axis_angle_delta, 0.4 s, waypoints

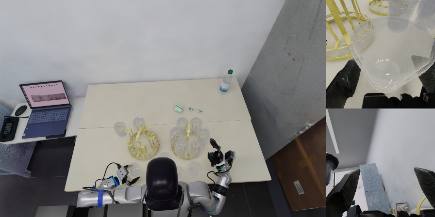R 193 -227 281, 40 47 79, 91 -32 -27, 82. L 160 167 59, 48 -77 -41, -85 -53 1, 75. Camera -129 -6 1128, 55 -1 -83, -6 -100 -3

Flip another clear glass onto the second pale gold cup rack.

right position: -0.3 0.5 -0.8; rotation: 0.96 0.06 -0.28 7.4
left position: 0.8 -1.0 3.3; rotation: -0.90 -0.43 0.00 9.5; gripper: 5.8
